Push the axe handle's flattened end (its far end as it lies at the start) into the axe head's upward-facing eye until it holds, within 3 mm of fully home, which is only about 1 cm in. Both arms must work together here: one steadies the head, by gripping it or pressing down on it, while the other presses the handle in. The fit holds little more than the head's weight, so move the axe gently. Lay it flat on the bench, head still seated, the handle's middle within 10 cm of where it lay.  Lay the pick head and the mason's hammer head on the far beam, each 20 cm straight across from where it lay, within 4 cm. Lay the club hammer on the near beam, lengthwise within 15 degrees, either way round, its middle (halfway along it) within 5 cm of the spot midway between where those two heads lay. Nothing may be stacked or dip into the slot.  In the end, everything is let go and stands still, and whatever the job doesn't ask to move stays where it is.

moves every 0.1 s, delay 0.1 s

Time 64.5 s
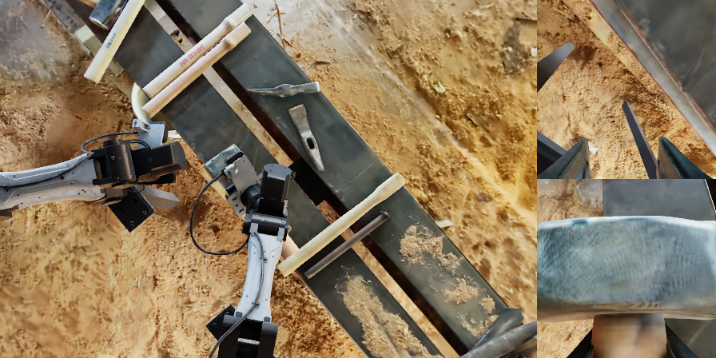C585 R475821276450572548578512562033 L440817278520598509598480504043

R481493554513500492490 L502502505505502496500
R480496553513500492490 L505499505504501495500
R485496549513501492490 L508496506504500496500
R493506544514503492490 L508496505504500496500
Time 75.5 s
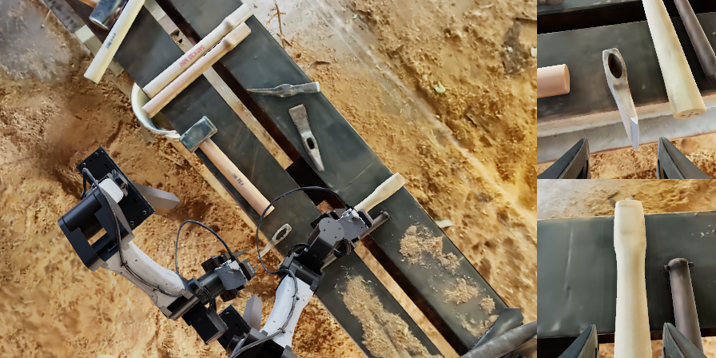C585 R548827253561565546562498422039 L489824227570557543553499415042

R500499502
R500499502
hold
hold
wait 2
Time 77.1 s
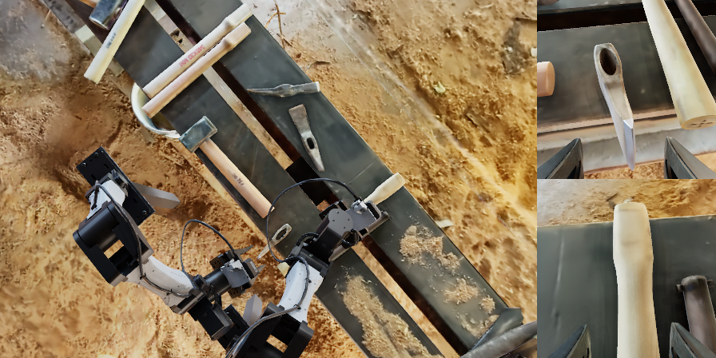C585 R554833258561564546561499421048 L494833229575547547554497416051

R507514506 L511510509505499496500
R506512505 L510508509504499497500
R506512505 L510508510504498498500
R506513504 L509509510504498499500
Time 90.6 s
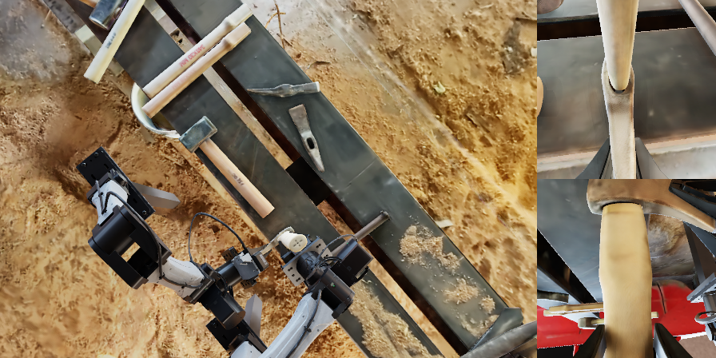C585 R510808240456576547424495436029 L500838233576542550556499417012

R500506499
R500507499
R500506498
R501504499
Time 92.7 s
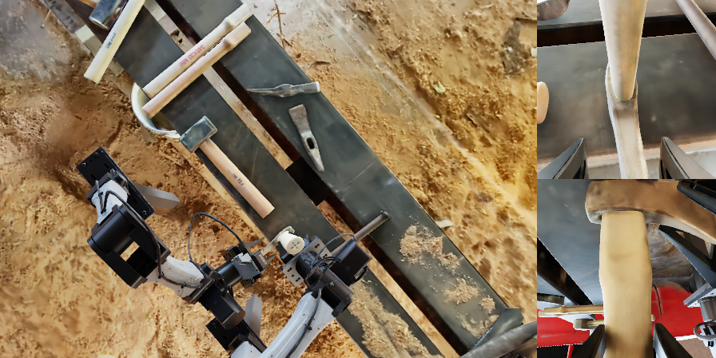C585 R509810240455576547426497433029 L500837234576540551556500417045

R502502500 L501504498
R501502500 L501504497
R502501500498502501490 L501504497
R502499500498502501490 L501504498
R502498500498502501490 L500504499
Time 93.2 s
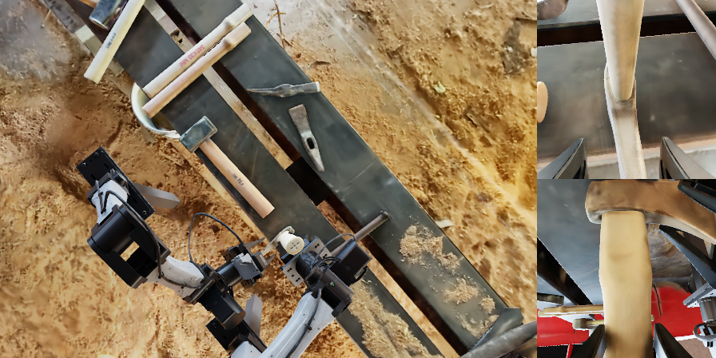C585 R509810240455576547426497433029 L500837233576541551556499417045

R501496500498502501490 L500504500
R501494500498503501490 L500503500
R502492500498503501490 L500502500
R502491500498503501490 L500502501
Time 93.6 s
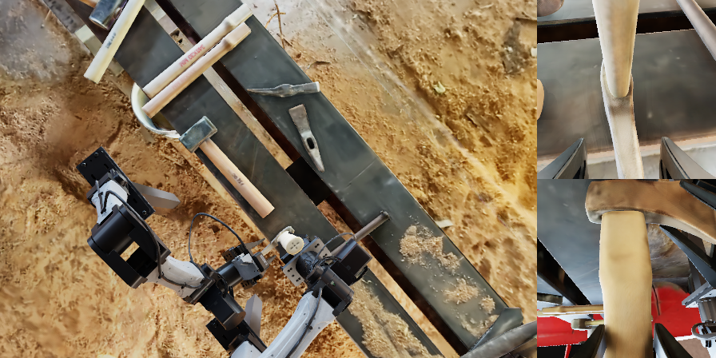C585 R509810240455576546426498432029 L500837233576542550555499417045

R502490500498503501490
R501490500498503501490 L500502501
R500490501499504501490
R500490501499504502490
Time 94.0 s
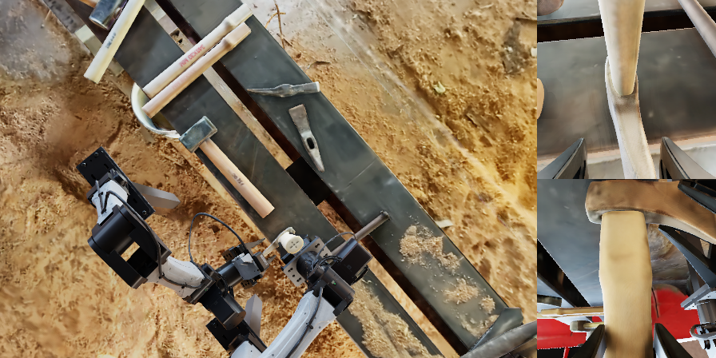C585 R510810239455577545427497432029 L500837233576542550555500417045

R500490501499504502490
R500490501499504502490
R500490502500504502490
R498490503501503503490
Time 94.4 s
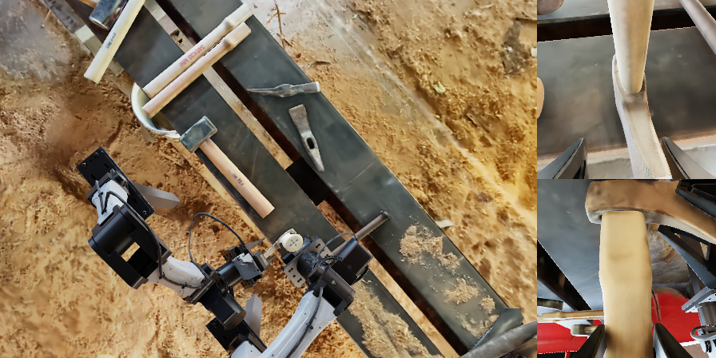C585 R510810239457579544426497433029 L500838233576542550555500417045

R497491503502502503490
R496491503503501503490
R496491503503501503490
R496492503503500503490
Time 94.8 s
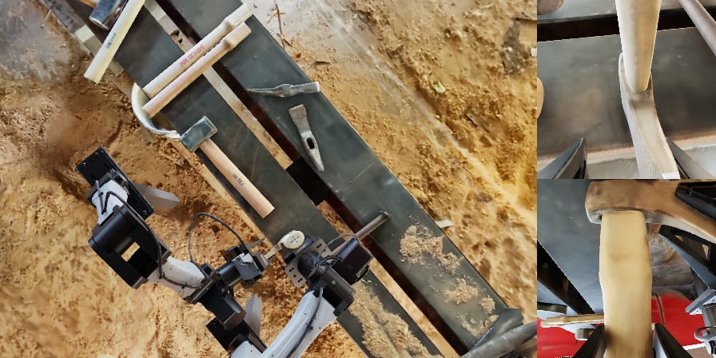C585 R511810239458580543425496434029 L500838233576542550555499417045

R496492503504500502490
R496492504504500502490
R497492505504499501490
R497493505504499501490
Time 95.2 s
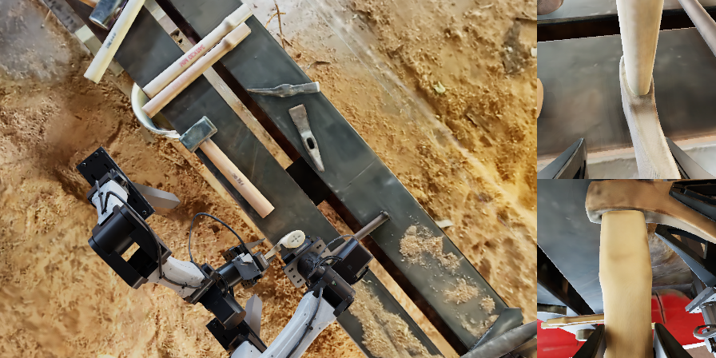C585 R511809238457580543424494435029 L500838233576542550555499417045

R499494505504500501490
R499495504504500501490
R500497503503500500490
R500498503
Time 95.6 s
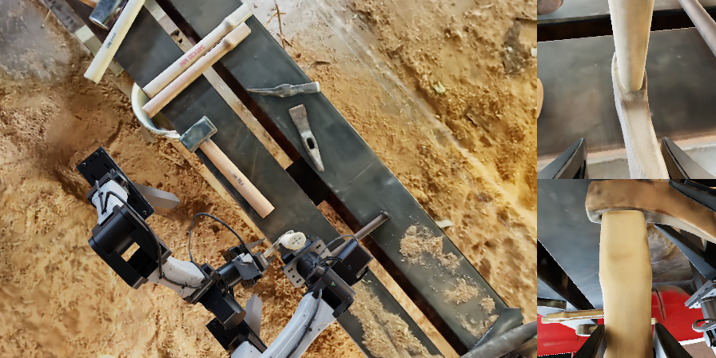C585 R510808239456578545424495435029 L500838233576542550555499417045

R501500502
R502501501
R502501501
hold
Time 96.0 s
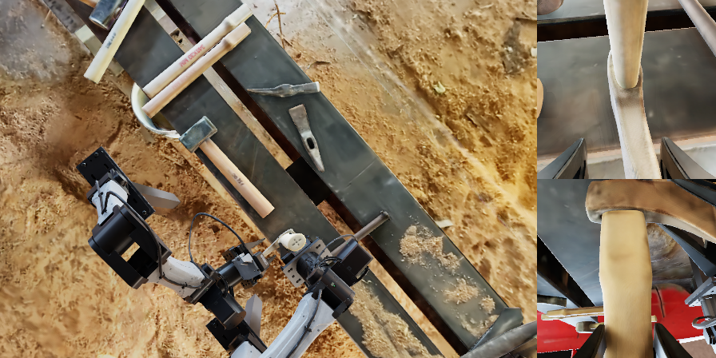C585 R510807239456578545424495435029 L500838233576542550555499417045

hold
hold
hold
hold
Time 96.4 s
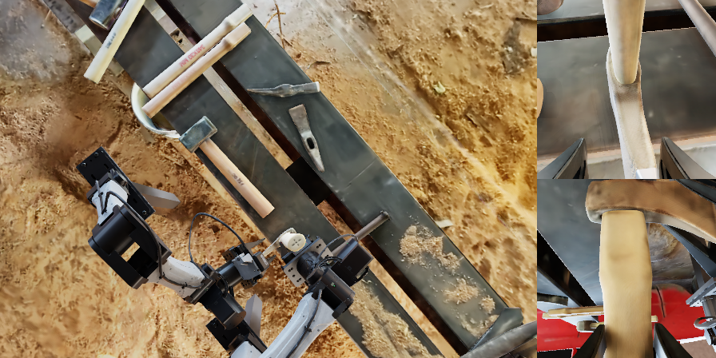C585 R510807240457577546424496435029 L500838233576542550556499417045

hold
R500500499 L495496497
R500499499 L489492493
R500497499 L478484489500501500500
R499495499 L469475485500502500500
R499495499 L472472486
R499492499 L471469500498503500500
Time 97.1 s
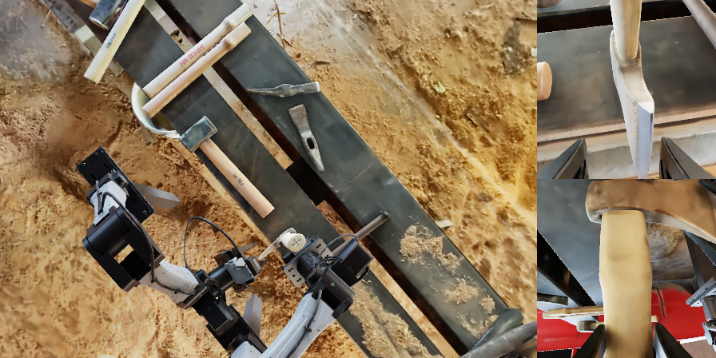C585 R510807240457577546424496435029 L494836230576544549554501416045

R500490499 L469470513498505502500
R500490499 L470474519499506503500
R500490499500499500490 L470479522498509506500
R499491499499498499490 L471485522498512509500
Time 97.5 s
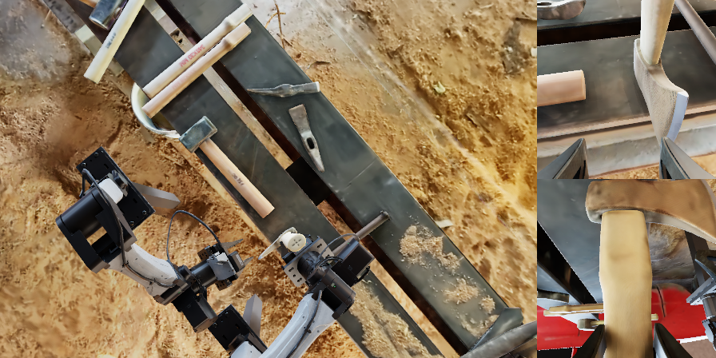C585 R511805240457577546424497435029 L485826234578545544551497414045

R499490499 L468487525498514510500
R500490500499497497490 L470485524497515510500
R502491500499496496490 L472486525497515510500
R502492500499495494490 L472489526498515511500
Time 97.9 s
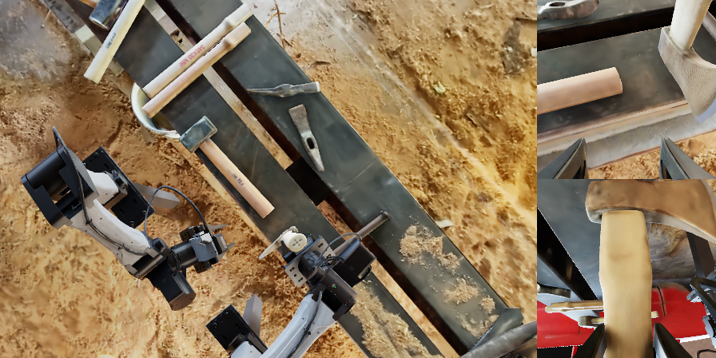C585 R511803240457577547424498435029 L476822242579551534541497409045

R504492500498493492490 L470492528500516512500
R505493500497492490490 L468494528501517514500
R506495499497492490490 L470498524502516513500
R508496500496491488490 L473502518503515513500
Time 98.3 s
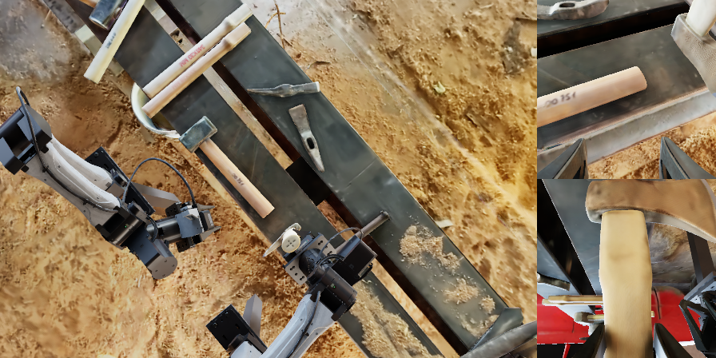C585 R511798242459579546428504431029 L469815252579557523532493405045

R510496500495489486490 L475507514504515513500
R512494502495487483490 L481511508504512511500
R515495503496486481490 L487511502503509508500
R517496503496485479490 L492511497503507507500
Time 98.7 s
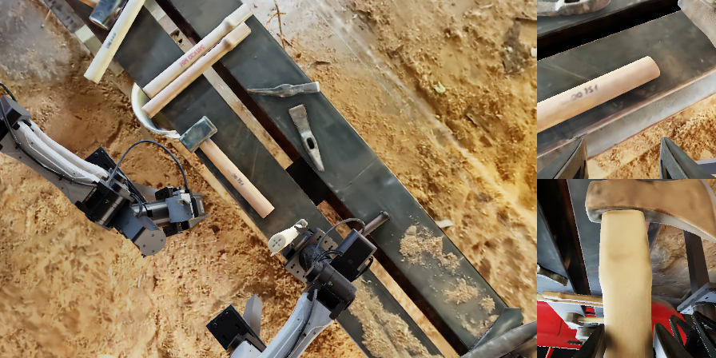C585 R513794244464583544435512425029 L464813257577561516524495403045

R518497503495485478490 L494509497502505505500
R520498505495484476490 L496506497500504503500
R522498506495483475490 L497504497499503502500
R525499507495483473490 L498502498
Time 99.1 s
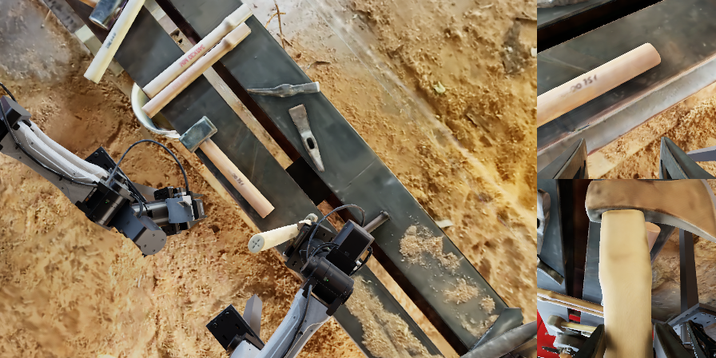C585 R514790245472588539449521416029 L462815257575564515520498402045

R527500507496482471490 L498502499
R528501507496482470490
R530502509496482469490
R532502511497482468490
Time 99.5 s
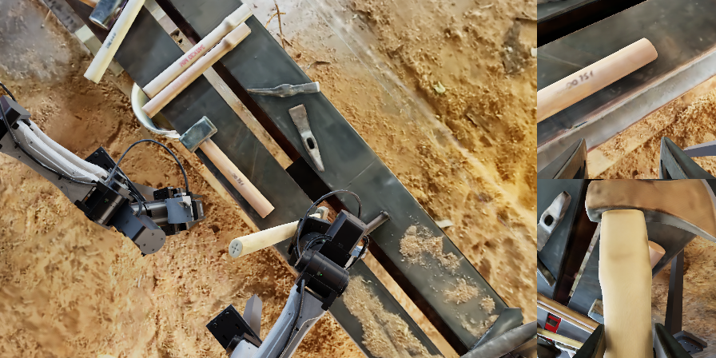C585 R516788247483592535469528409029 L462816256575565513519498402045

R535502514499482467490
R537504516500482466490
R539506518501482465490
R539510518501482464490
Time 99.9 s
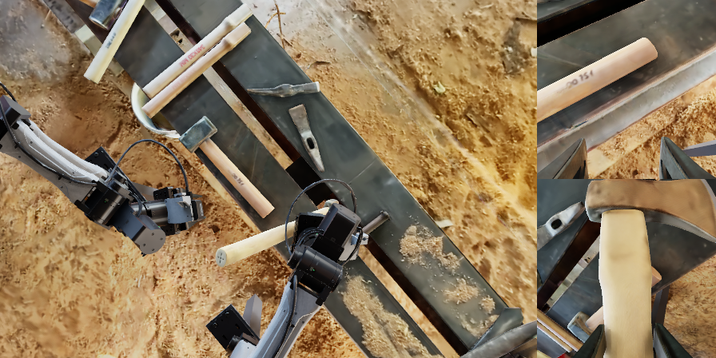C585 R519789249495594532492532406029 L462816256575565513519498402045

R539513517501483464490
R539512518502483463490
R541508519504483461490
R543504521506483460490
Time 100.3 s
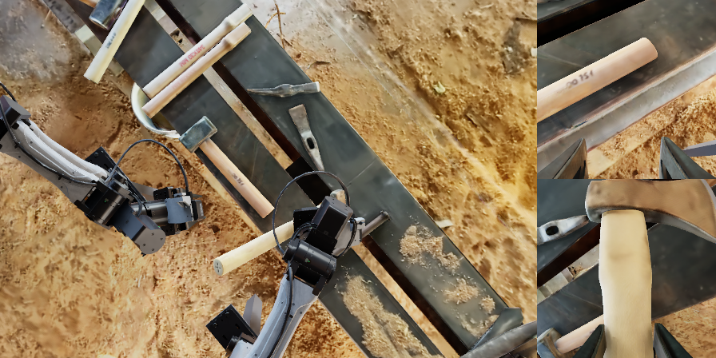C585 R521797251505595531515530406029 L462816256575565513519498402045

R544502523507483459490
R546503525508483459490
R546504526509484458490
R547506528509484458490
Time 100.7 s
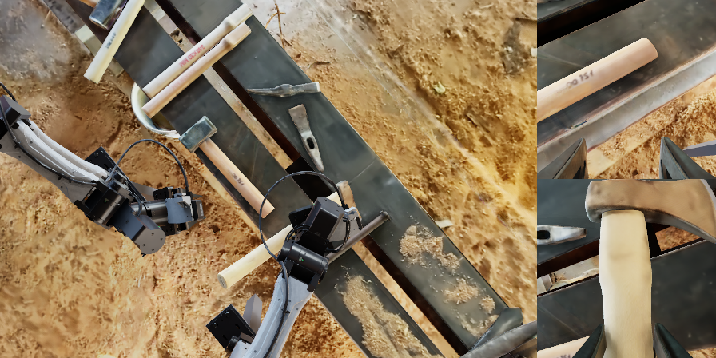C585 R524806252516592534539526412029 L462816256575565513519498402045

R547505529510484457490
R548504532512484457490
R549505534513485456490
R549505534513487457490
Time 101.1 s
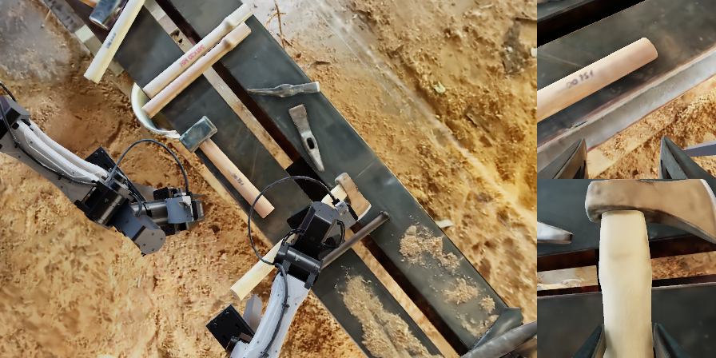C585 R527819254526588541561518423029 L462816256575565513519498402045

R549506534513489459490
R547504532513492463490
R544499530514496466490
R537492524512499473490
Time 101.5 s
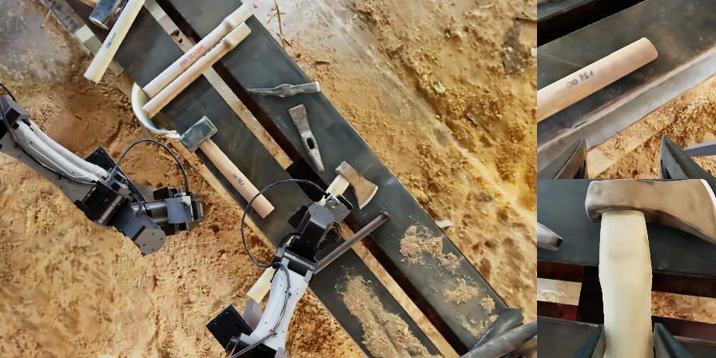C585 R531830258534580550577507436029 L462816256575565513519498402045

R533493517510503478490
R530495512509505481490
R529495510508506483490
R527497506507507484490
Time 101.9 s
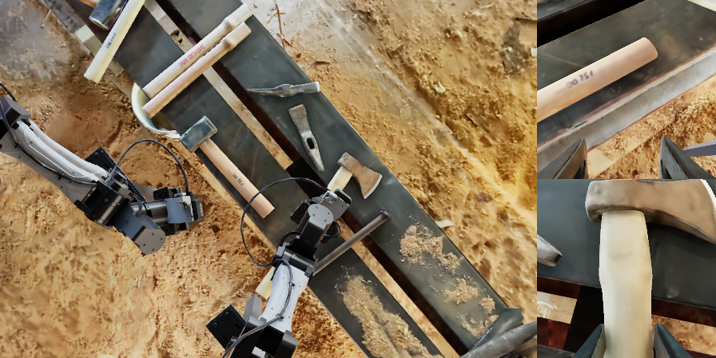C585 R533834262537574556580504441029 L462816256575565513519498402045

R525498503505507486490
R524500501504507486490
R524500500503507487490
R523502499503507487490
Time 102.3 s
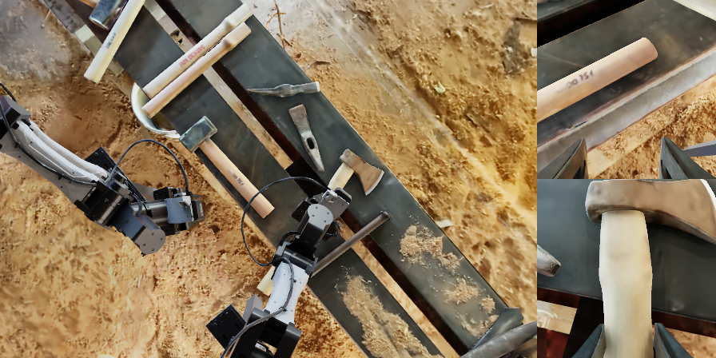C585 R534835264539571559581505441029 L462816256575565513519498402045

R522504497502508488490
R521504496501508488490
R520504495500508489490
R519505493499508489490
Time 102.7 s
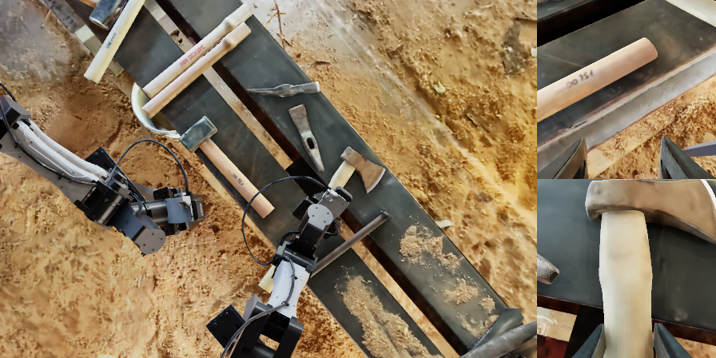C585 R535836265540569561581505441029 L462816256575565513519498402045

R519504493499508490490
R519504492499508490490
R518504492499508490490
R518503492499508490490
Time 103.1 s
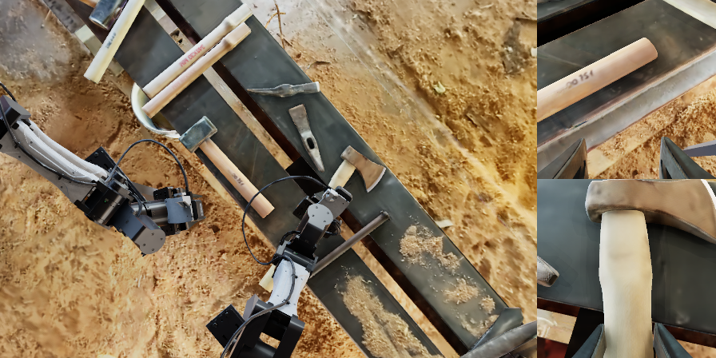C585 R535836265540568561581505441029 L462816256575565513519498402045

R518503491499508490490
R518502491498508490490
R517501491497508491490
R515500491497507493490
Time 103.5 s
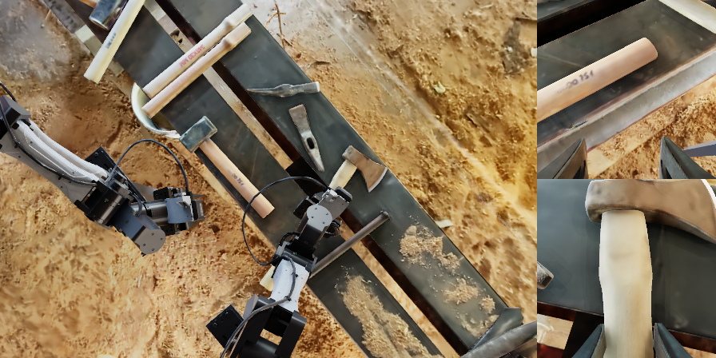C585 R536838266543566562581503441029 L462816256575565513519498402045

R513499492498507495540
R510499493498505496540
R507499495499504497533
R499502498
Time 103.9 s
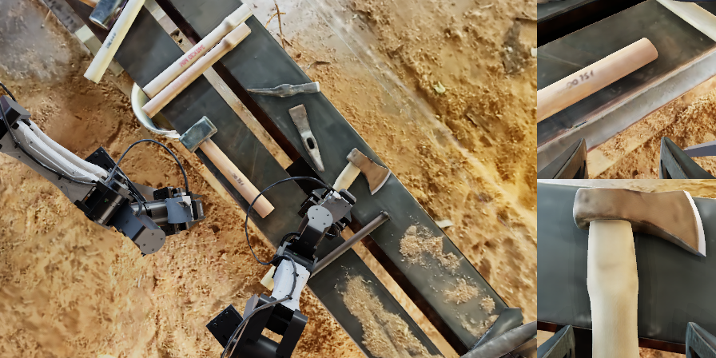C585 R540837264551564558577497436067 L462816256575565513519498402045

R495503500
R494504500499498503500
R494504500499498503500
R495504500499498503500
R494504500499498503500
R496503500
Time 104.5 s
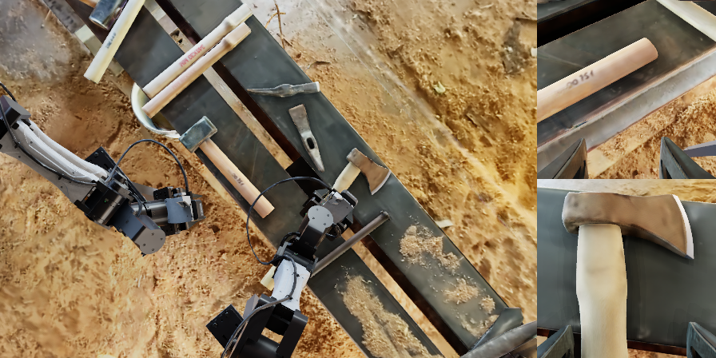C585 R541837263552563557576496435067 L462816256575565513519498402045

R497502500
hold
hold
hold
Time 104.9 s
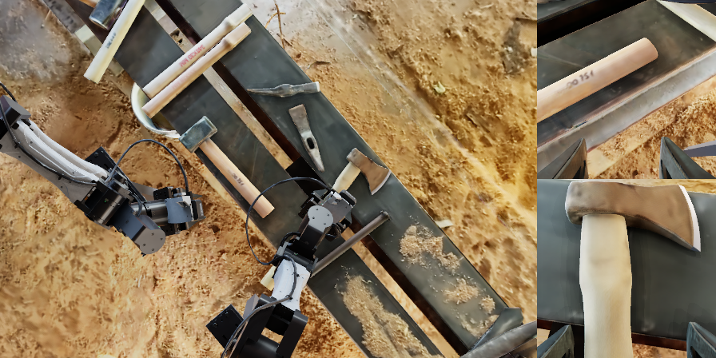C585 R540838263550565557577496436067 L462816256575565513519498402045

R501498501
R501498501
R501498501
R501498501
R501498501
R501498501
R501498501
R499495502
R498492503
R495480502
R492468501
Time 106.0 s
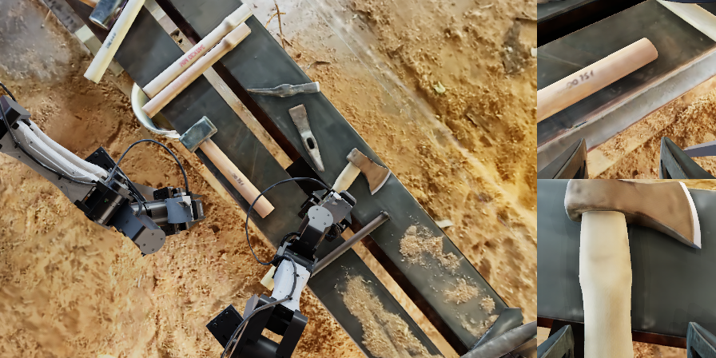C585 R540838263550566556576497436067 L462816256575565513519498402045

R488451499
R487443494
R486444488
R486451484496502500500
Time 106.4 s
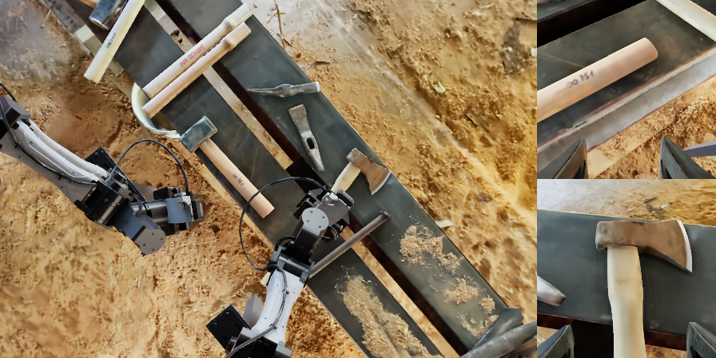C585 R536818263550561561577500437067 L462816256575565513519498402045

R488468484494502501500
R491482486493502501500
R495496488493502501500
R498501492495501501500
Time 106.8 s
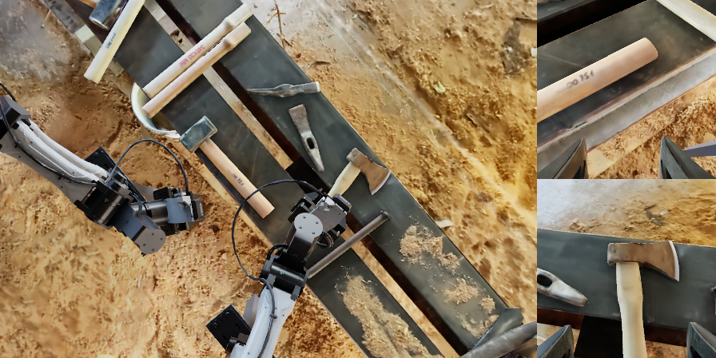C585 R533809260550562560577499436067 L462816256575565513519498402045

R500500496497501500500
R501496499
R501494500
R502494501
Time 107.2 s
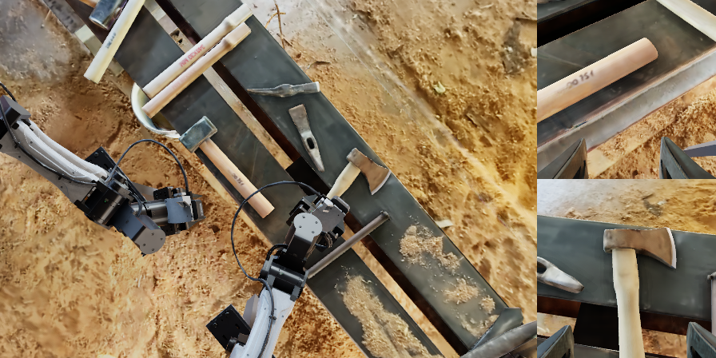C585 R532810258549566557577498436067 L462816256575565513519498402045

R502493501
R501494501
R501496501
hold
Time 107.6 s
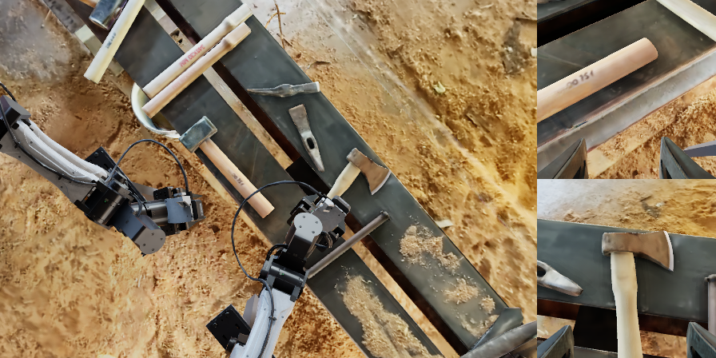C585 R532809259550565557577497436067 L462816256575565513519498402045

hold
hold
hold
hold
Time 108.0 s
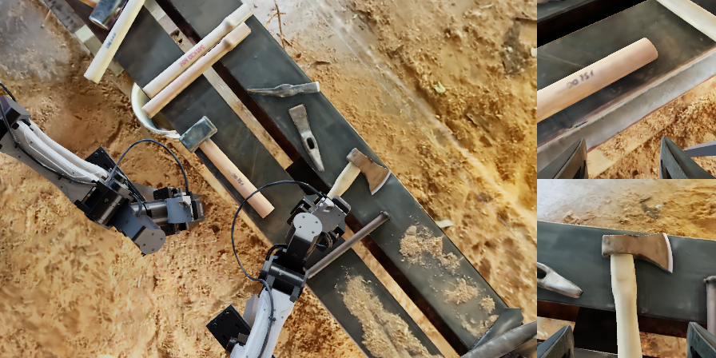C585 R533808259551565557576497436067 L462816256575565513519498402045

hold
hold
hold
hold
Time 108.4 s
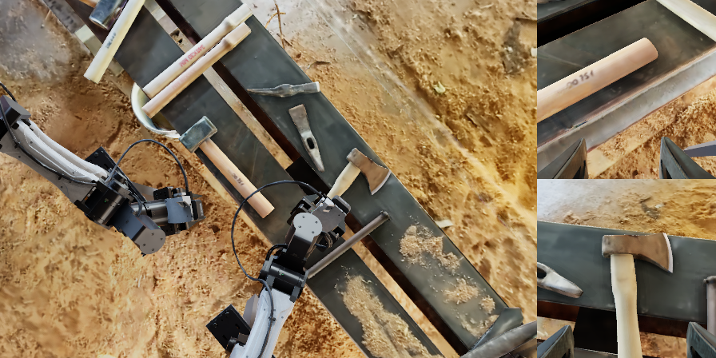C585 R533808259551565557576497436067 L462816256575565513519498402045

hold
hold
hold
hold
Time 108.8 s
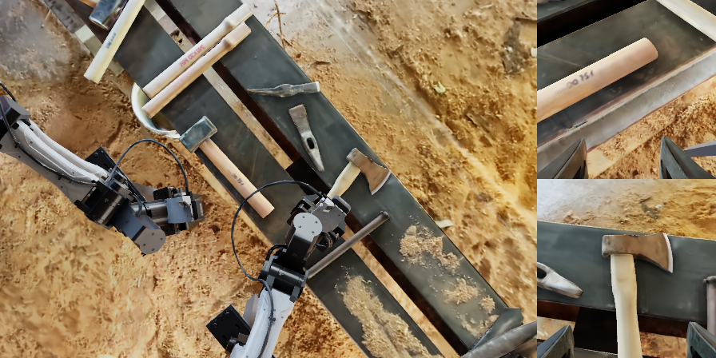C585 R533808259551565557576497436067 L462816256575565513519498402045

done
